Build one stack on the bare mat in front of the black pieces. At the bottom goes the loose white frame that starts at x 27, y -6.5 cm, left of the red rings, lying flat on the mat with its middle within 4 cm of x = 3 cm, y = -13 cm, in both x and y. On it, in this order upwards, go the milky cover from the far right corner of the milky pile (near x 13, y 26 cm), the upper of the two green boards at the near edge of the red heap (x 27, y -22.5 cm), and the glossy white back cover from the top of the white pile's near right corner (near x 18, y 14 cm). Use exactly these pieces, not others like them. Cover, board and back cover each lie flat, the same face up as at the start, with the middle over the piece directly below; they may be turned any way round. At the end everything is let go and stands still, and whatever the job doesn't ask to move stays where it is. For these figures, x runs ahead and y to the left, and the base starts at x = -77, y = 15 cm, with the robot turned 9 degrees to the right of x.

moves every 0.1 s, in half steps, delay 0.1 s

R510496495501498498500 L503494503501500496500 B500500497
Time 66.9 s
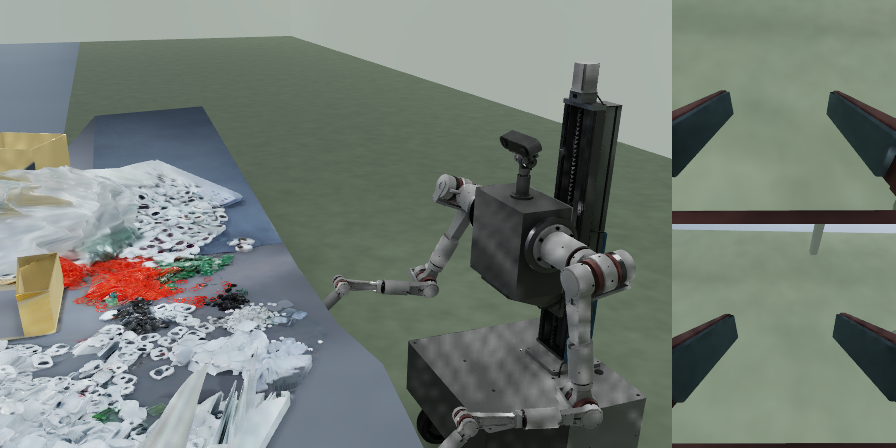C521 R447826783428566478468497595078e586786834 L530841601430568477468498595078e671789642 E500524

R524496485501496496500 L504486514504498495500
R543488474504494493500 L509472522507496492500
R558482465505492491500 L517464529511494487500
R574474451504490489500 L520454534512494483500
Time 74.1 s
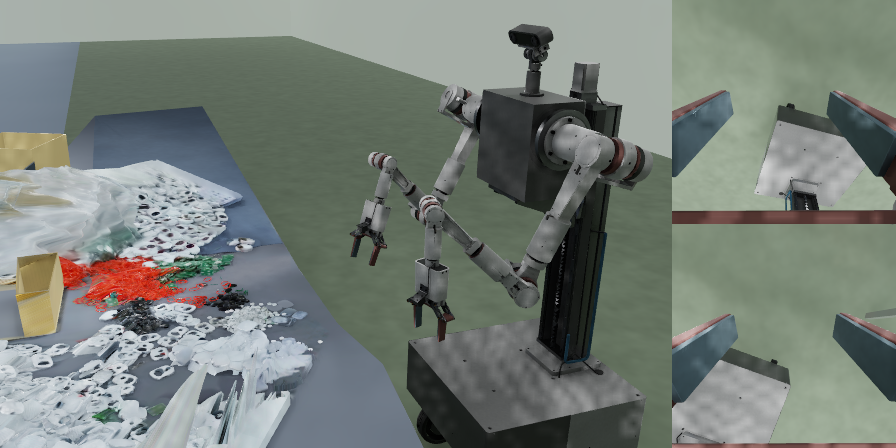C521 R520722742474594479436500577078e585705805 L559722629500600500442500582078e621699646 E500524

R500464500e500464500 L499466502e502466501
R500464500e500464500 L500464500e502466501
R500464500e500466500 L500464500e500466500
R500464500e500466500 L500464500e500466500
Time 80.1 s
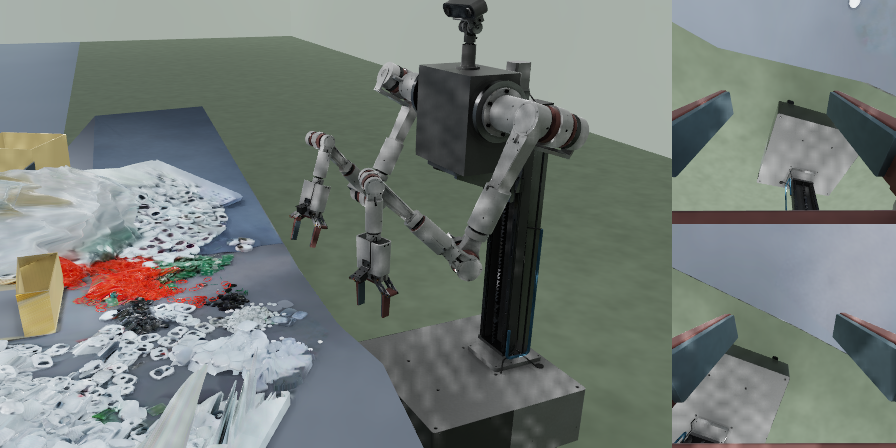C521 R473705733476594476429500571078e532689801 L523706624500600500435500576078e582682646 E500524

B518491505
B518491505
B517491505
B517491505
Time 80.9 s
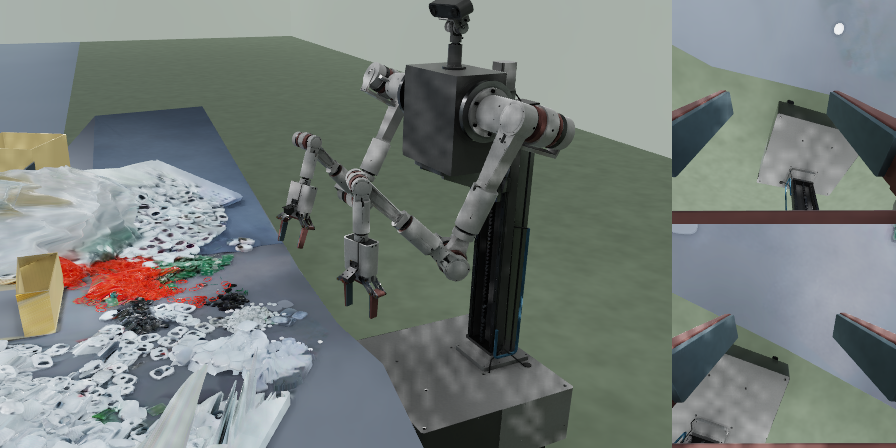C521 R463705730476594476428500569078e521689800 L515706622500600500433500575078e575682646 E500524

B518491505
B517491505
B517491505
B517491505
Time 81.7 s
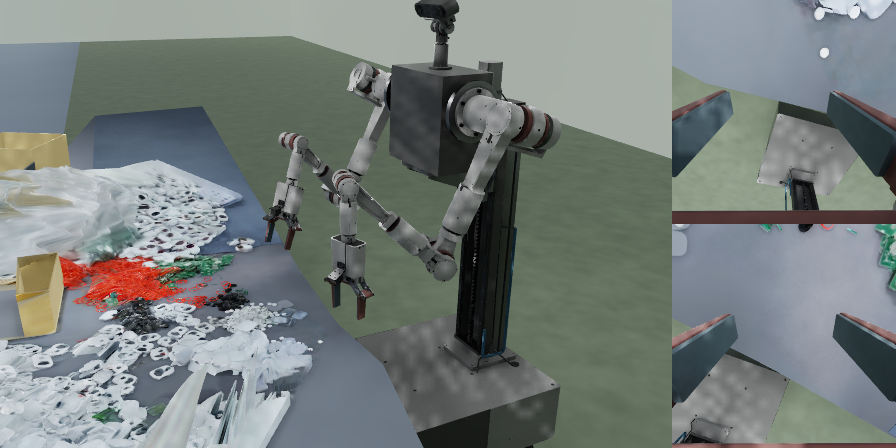C521 R454705728477594475426500568078e510689799 L508706621500600500432500573078e567682646 E500524

B518491505
B518491505
B517491505
B517491505
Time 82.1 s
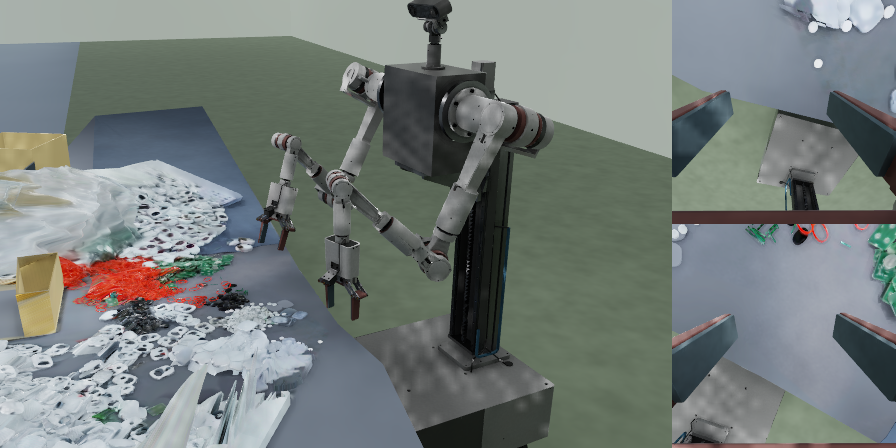C521 R449705726477594475426500567078e505689798 L504706620500600500431500573078e563682646 E500524

B517491505
B518491505
B518491505
B518491505
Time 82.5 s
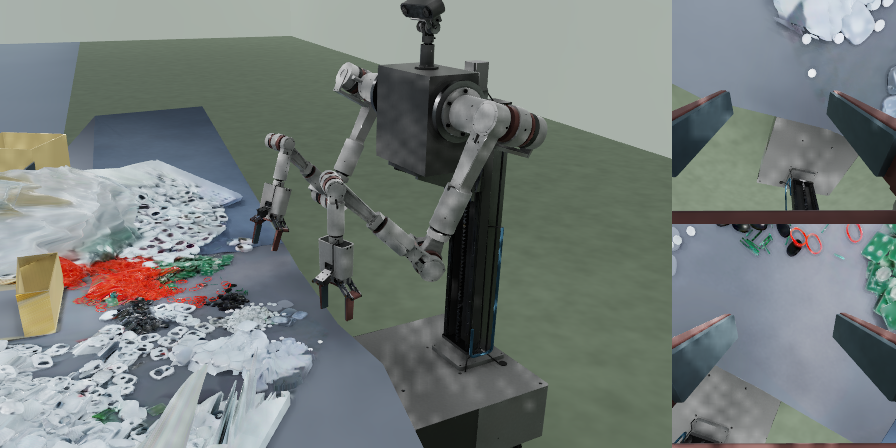C521 R444705725477594475425500566078e499689797 L500706619500600500431500572078e559682645 E500524

B518491506
B517491506
B517491505
B517491505
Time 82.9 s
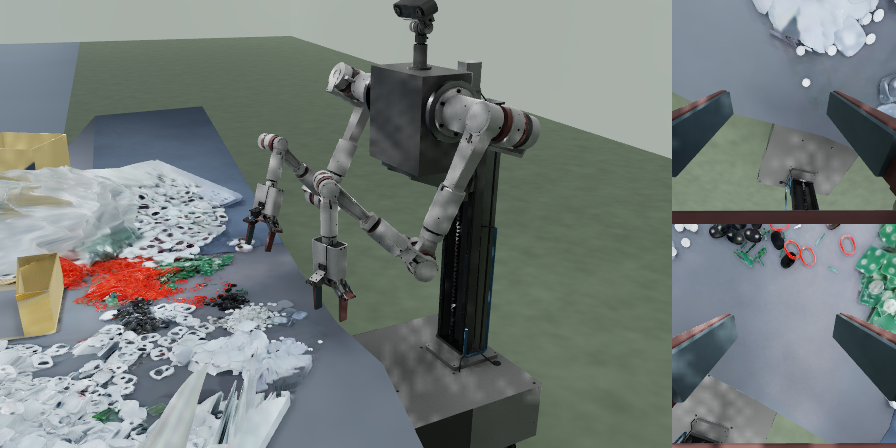C521 R439705723478594475424500565078e493689796 L496706618500600500430500571078e554682645 E500524

B518491505
B518491505
B518491505
B518491505
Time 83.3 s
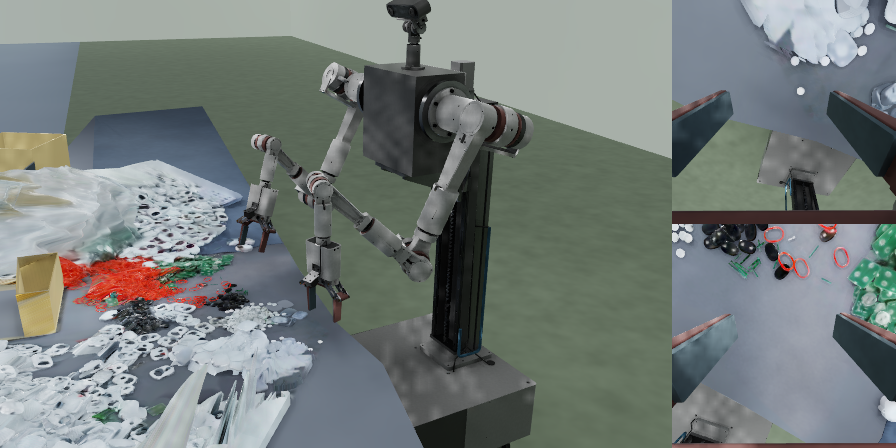C521 R434705722478594475424500565078e488689795 L492706617500600500429500571078e550682644 E500524

B517491505
B517491505
B517491505
B518491506
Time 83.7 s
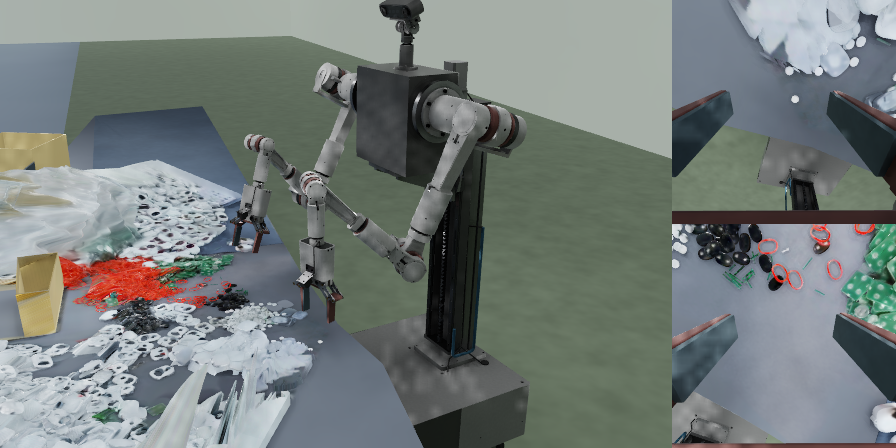C521 R430705720478594474423500564078e483689794 L489706616500600500429500570078e547682644 E500524

B518491506
B518491505
B518491505
B517491505
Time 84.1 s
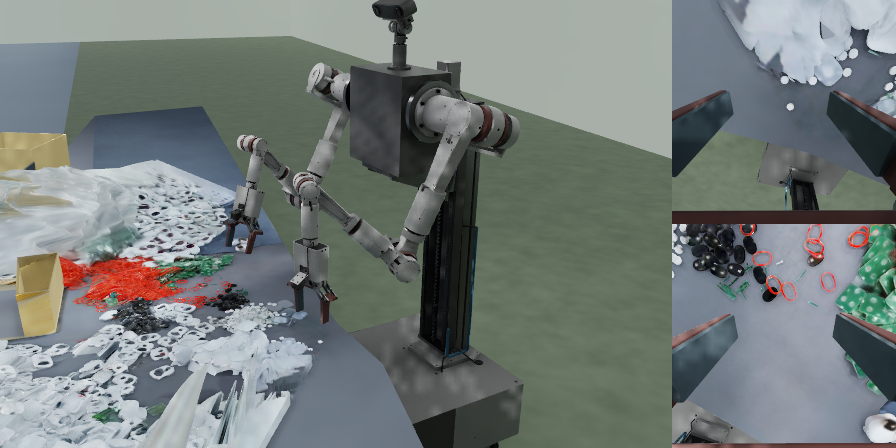C521 R425705719478594474423500563078e477689793 L486706615500600500428500569078e543682644 E500524

B517491505
B517491505
B518491505
B518491505
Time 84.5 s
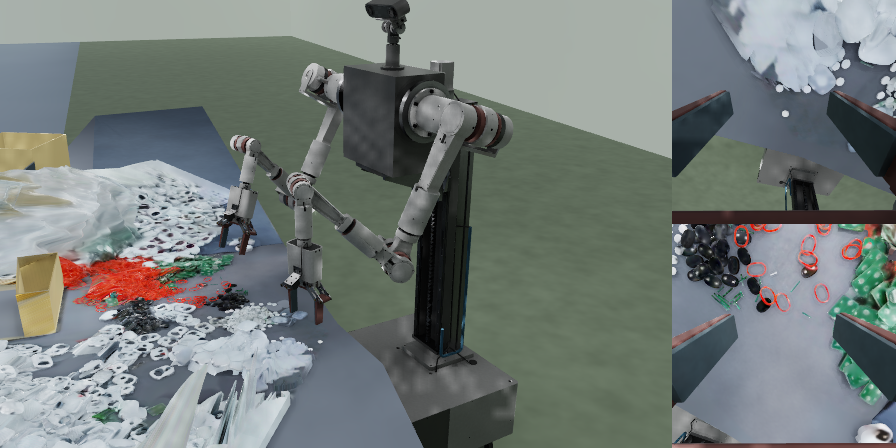C521 R420705717479594474422500562078e471689792 L482706614500600500427500568078e539682643 E500524

B518491505
B518491505
B517491505
B517491506
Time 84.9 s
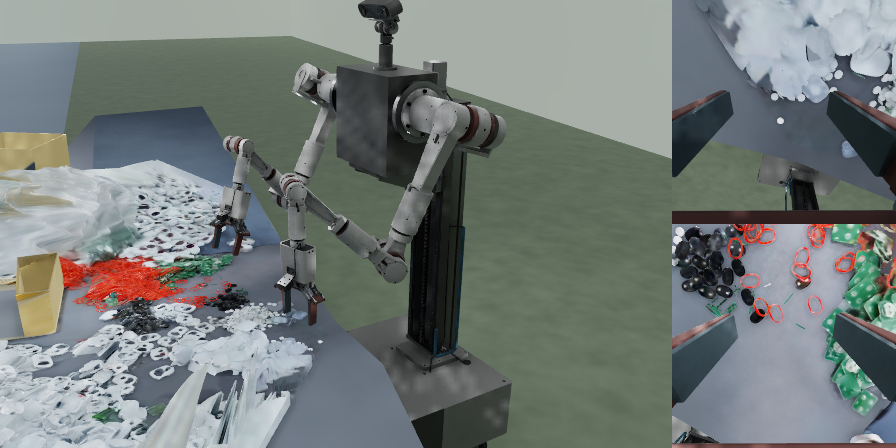C521 R416705715479594474421500562078e467689790 L478706613500600500426500568078e535682642 E500524

B517491506
B517491505
B518491505
B518491505
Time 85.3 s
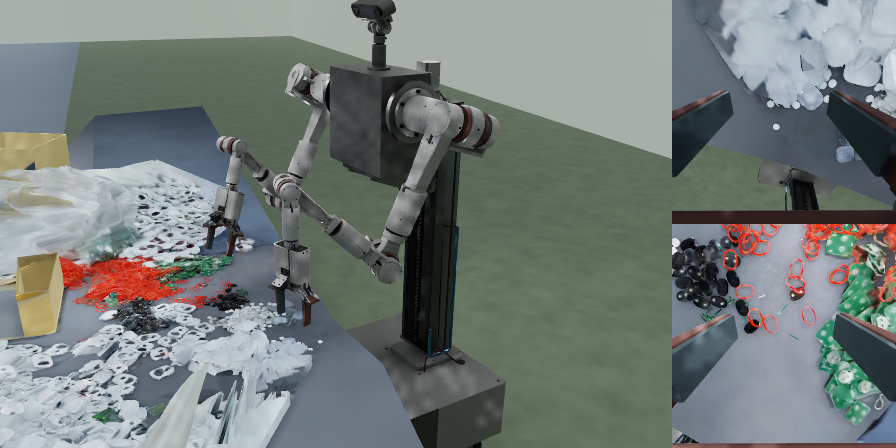C521 R412705714479594474421500561078e461689789 L475706612500600500426500567078e532682642 E500524

B518491505
B518491505
B517491505
B517491505
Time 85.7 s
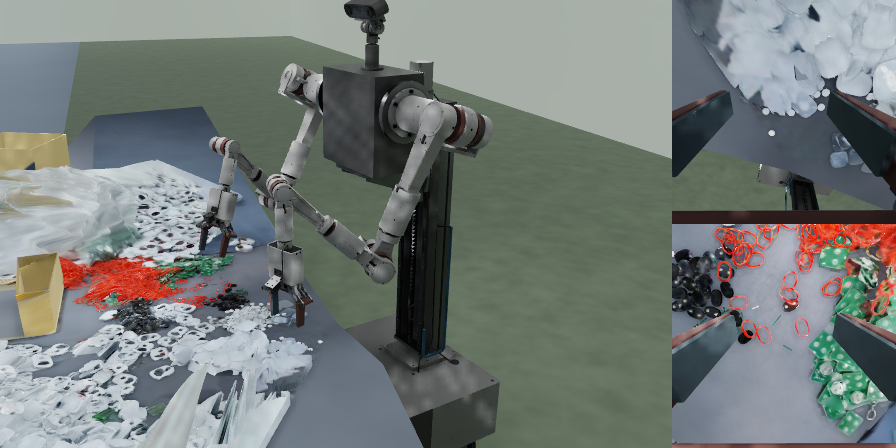C521 R406705712479594473420500560078e455689788 L471706610500600500425500566078e527682641 E500524

B517491505
B517491505
B513493504
B509495503
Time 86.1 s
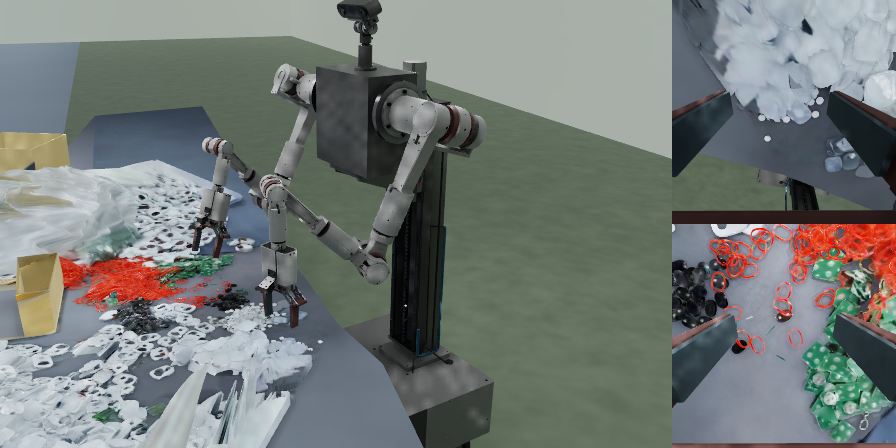C521 R402705710480594473420500559078e451689787 L468706609500600500424500566078e524682641 E500524

B505497502
hold
hold
hold
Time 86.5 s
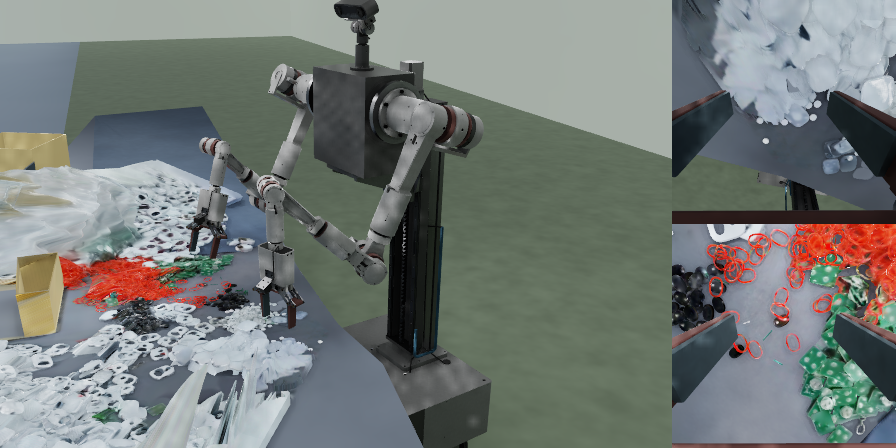C521 R402705709480594473419500559078e449688785 L467706609500600500424500565078e523682641 E500524

hold
R498504473507494497484 L497504505498496499467
R495510445513490494484 L492506509498492499467
R491518404522484492489 L487512516500488500476
R489528376529478488500 L486518522499484502494e507506507
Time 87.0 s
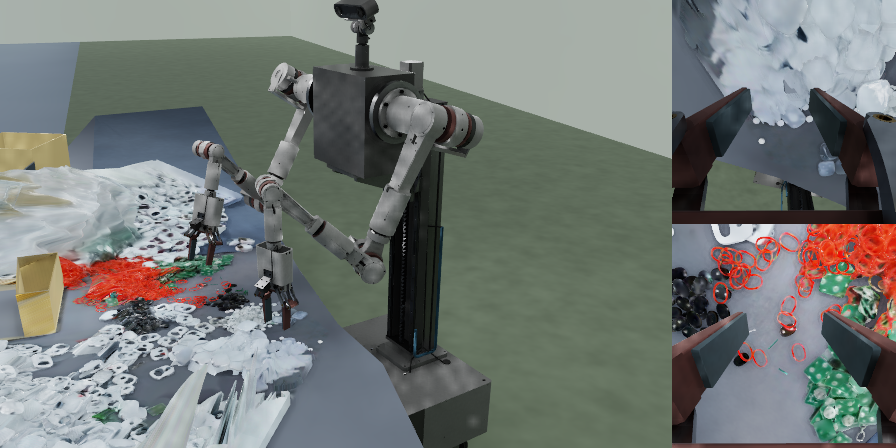C521 R400709699486597482416497554062e443681774 L465706610500600499420501561044e523682642 E500524

R489528369531476489500e428404380 L486522522500486500500e512506503
R489528374530476491500e431386382 L488524519498488499500
R489522414520484494500 L492522512500492500500
R492516450512492496500 L497524508
